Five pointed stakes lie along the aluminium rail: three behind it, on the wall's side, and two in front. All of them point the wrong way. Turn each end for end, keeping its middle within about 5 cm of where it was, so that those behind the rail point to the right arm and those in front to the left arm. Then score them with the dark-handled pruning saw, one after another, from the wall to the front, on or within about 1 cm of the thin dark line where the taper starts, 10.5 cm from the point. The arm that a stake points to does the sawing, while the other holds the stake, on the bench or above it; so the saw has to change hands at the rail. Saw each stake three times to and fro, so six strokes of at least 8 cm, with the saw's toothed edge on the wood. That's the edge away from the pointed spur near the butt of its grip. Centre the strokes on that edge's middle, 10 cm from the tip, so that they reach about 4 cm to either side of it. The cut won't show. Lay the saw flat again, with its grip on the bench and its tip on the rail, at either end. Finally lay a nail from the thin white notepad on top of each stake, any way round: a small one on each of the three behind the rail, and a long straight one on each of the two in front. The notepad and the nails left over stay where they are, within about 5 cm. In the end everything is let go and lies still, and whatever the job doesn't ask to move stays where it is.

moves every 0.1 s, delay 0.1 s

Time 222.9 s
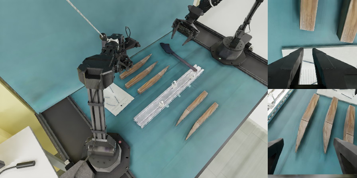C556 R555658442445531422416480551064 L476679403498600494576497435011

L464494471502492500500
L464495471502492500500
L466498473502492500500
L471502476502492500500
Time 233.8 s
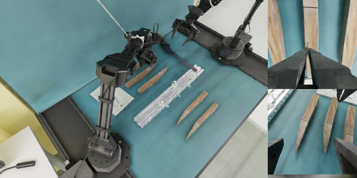C556 R555658442445531422416480551065 L507675411498600499567501426000

hold
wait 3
L500509500500501499500
L500518498
L499515498
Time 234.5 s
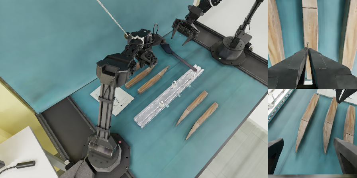C556 R555658442445531422416480551065 L507677410498600499567500426000

L499515498
L500514499
L499515499
L500513499
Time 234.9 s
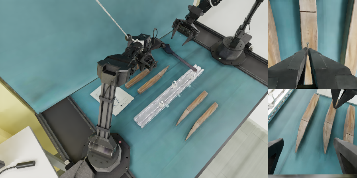C556 R555658442445531422416480551065 L507683410498600499567500426000

L500510499
L500508499
L500508499
L500509499
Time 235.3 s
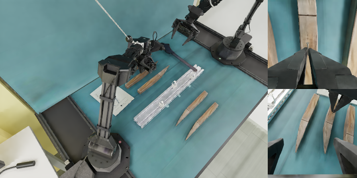C556 R555658442445531422416480551065 L507686409499600499567500426000

L500509499
L500506500
L500503499
hold
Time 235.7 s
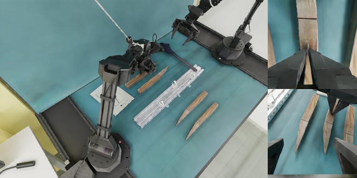C556 R555658442445531422416480551065 L507689409499600499567500426000

hold
hold
hold
L500499500499501500514
L500499500499501500511
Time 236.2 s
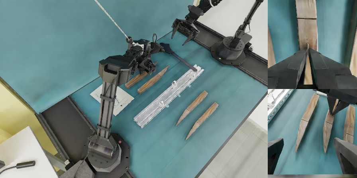C556 R555658442445531422416480551065 L507689409498600499567500426002

L500499500499500500508
hold
L500495502
L500492502
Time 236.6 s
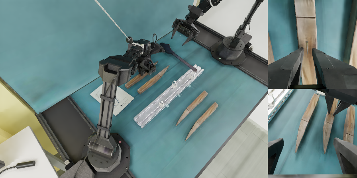C556 R555658442445531422416480551065 L507689409498600498566499425011

L500485502
L500479502
L495476501502504500500
L490475499502509499500
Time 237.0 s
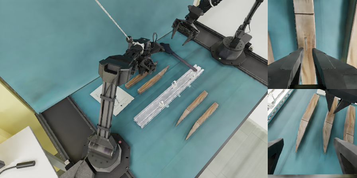C556 R555658442445531422416480551065 L507687408498600496566498425011

L483479494501515499500
L474486490500518500500
L468490488500519500500
L467491488500519500500
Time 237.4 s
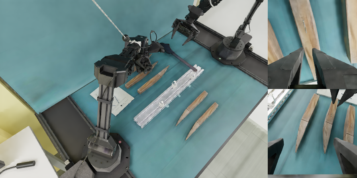C556 R555658442445531422416480551065 L502682405498600496548497412011

L467492486500519499500
L468492486500520499500
L467493486500520499500
L468494486500520499500
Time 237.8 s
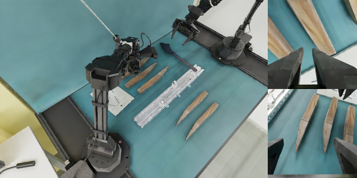C556 R555658442445531422416480551065 L492681401498600495522495403011

L467494485500519499500
L467495484500520499500
L466495484500520499500
L467495484500520499500
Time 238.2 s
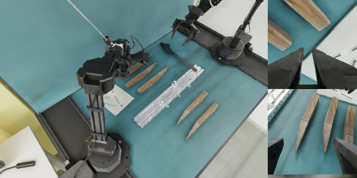C556 R555658442445531422416480551065 L482679396499600495494495400011

L466496483500519499500
L466496483500519499500
L465497482500520499500
L465497482501520499500
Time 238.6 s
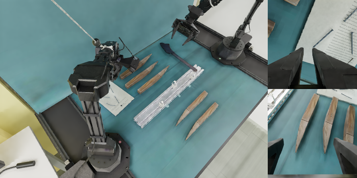C556 R555658442445531422416480551065 L471678390499600495467495406011

L465497481501520499500
L465498480500519499500
L464498481501519499500
L465499480501519500500
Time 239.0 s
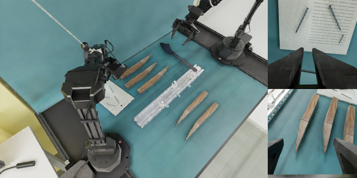C556 R555658442445531422416480551065 L460676385500600497442497419011

L476500486500511500500
L480503487500510500500
L481507487500511500500
L482507488499508500500
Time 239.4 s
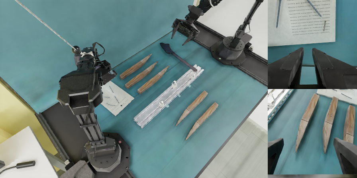C556 R555658442445531422416480551065 L451676381500600499427499432011

L488510491499504500500
L494514493
L496515494
L496515494
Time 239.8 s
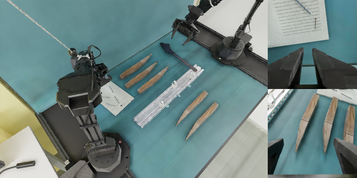C556 R555658442445531422416480551065 L448678379500600500423500436011

L496515493498500499500
L497512494
L497512494
L498513494497499499500
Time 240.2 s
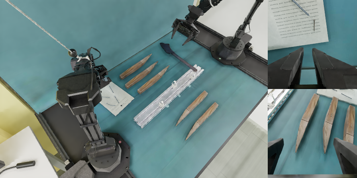C556 R555658442445531422416480551065 L448680379500600501422500437011

L498514494
L498511494
L498508494
L499507494
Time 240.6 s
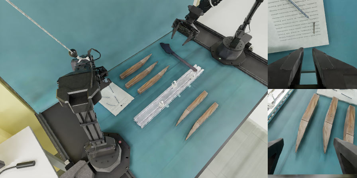C556 R555658442445531422416480551065 L447683379500600500422500437011

L499507494
L499504496
L499502498
hold
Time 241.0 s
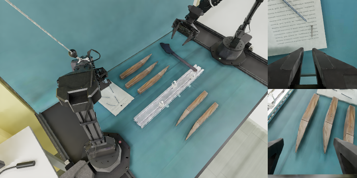C556 R555658442445531422416480551065 L447684378501600499423500437011

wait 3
L500508498500501501509
L500515496500501501509
L500512497500501500505
L500512498
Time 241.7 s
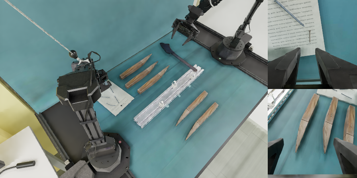C556 R555658442445531422416480551065 L447687377500600498422499437019

L500512499
L500512500501501500500
L500510500
L500509499
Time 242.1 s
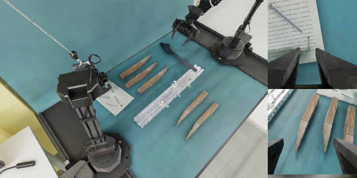C556 R555658442445531422416480551065 L447691376501600498422499438019

L500506500
L500506499
L500507500
L500507500
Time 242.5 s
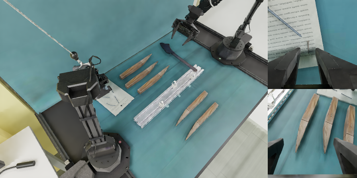C556 R555658442445531422416480551065 L447693376501600499422500438019

L500505500
L500503500
L500503500
L500503500
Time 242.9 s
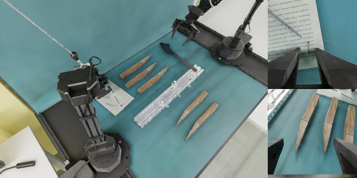C556 R555658442445531422416480551065 L447694376500600499422500438019

L500503500
L500503500
L500503500
L500502499
L500502499
L500503499
L500503500
L501503500
L500503500
L500503500499500500480
L500503500499500500480
L500503498499500500492
L501502499
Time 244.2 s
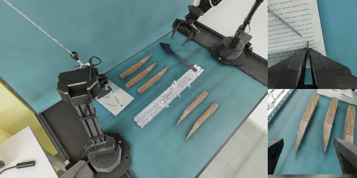C556 R555658442445531422416480551065 L447694377501600500422500438000

L500502499
L500502499
L500491499
L500480499
L500472499
L499464504
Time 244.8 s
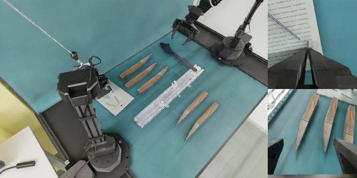C556 R555658442445531422416480551065 L448692375501600496422499438000

L499472506
L499483506
L499490506
L498491506
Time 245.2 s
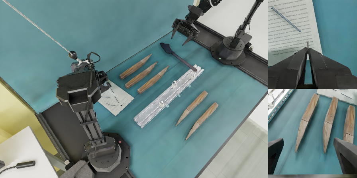C556 R555658442445531422416480551065 L448686375501600496421499438000

L498491506
L498491506503500501500
L499493505
L500496503
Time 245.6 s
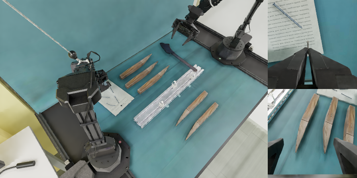C556 R555658442445531422416480551065 L447685376501600498421499438000

L500498502
hold
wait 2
L506499502500498500500
L511498503499495500500
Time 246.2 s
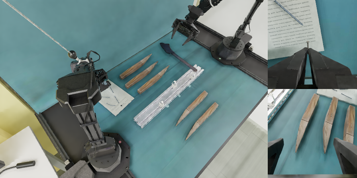C556 R555658442445531422416480551065 L447684376501600499422500437000

L524496507499489500500
L535494510498485500500
L529496508498490500500
L530496508498490500500
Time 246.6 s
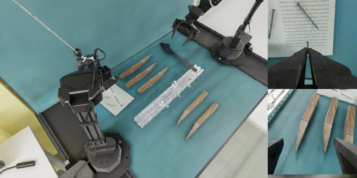C556 R555658442445531422416480551065 L454682379500600498433498426000

L532496509498485501500
L529498507498489501500
L532498508498489500500
L534497509498484500500
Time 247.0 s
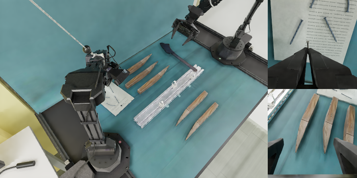C556 R555658442445531422416480551065 L464680382499600496446497416000

L527497508499488501500
L531497508499488501500
L534496510499484501500
L527498507499488500500
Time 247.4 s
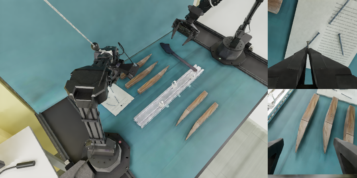C556 R555658442445531422416480551065 L473678385499600496465495407000

L530498507499488501500
L533496510499483501500
L540495511499481501500
L543494511500481501500
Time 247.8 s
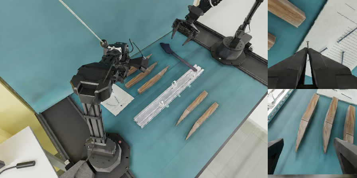C556 R555658442445531422416480551065 L484676388498600495486494401000

L542494511501480501500
L540494512501480501500
L539494512501480501500
L539494511501480501500
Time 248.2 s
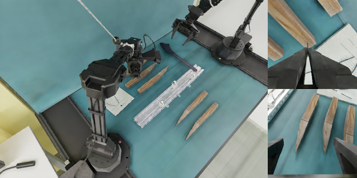C556 R555658442445531422416480551065 L497674392497600495514495401000

L540494511501480500500
L539494511502480500500
L538493511502480500500
L537493511502480499500
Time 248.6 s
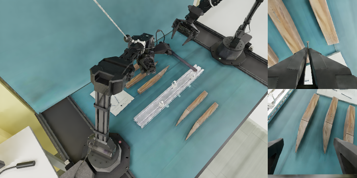C556 R555658442445531422416480551065 L510672397496600496541497409000

L525495507502488499500
L523497506502489499500
L522497507502488499500
L522497507502489499500
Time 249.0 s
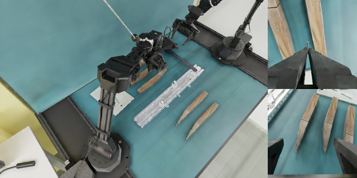C556 R555658442445531422416480551065 L518671399497600497558499419000

L518502505502493499500
L513506503501496499500
L510508502502497499500
L509507503
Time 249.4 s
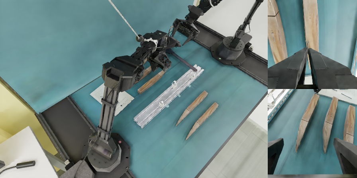C556 R555658442445531422416480551065 L523672401497600497566500425000

L508505501
L506506500
L504507500
L503508499
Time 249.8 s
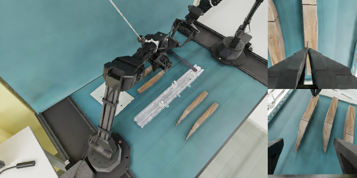C556 R555658442445531422416480551065 L524674402498600498567500426000

L502507498
L503504498
L502503498
L502503498
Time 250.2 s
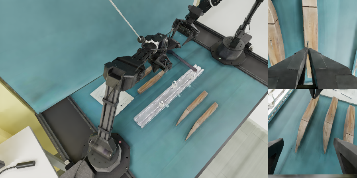C556 R555658442445531422416480551065 L524675402498600499567500426000

L502503498
L502503498
L501502498
L501501499
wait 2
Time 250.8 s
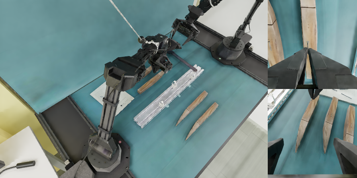C556 R555658442445531422416480551065 L524676401498600499567501426000

hold
L500508499500499500500
L500517498
L500515499
L500515499
L500515499
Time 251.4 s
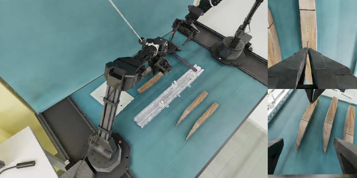C556 R555658442445531422416480551065 L524680401498600499567501426000

L499516499
L499515498
L500512499
L500510499
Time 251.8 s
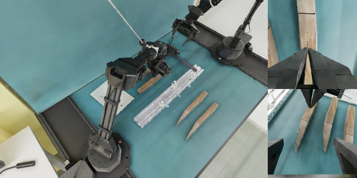C556 R555658442445531422416480551065 L524685401498600499567501426000

L500509499
L500509499
L500510499
L500507499
